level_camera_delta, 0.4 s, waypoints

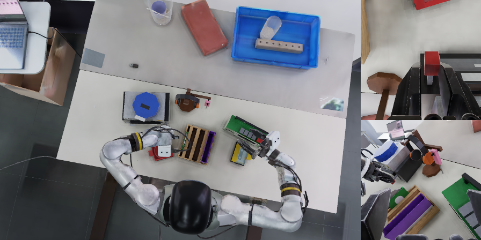R 242 1150 129, -73 30 61, 67 49 56, 77. L -60 1269 167, 0 96 28, -100 0 2, 14. Camera 1333, 0 99 16, 100 0 0

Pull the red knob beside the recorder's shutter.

R500500500500500500501 L499502488499501500494
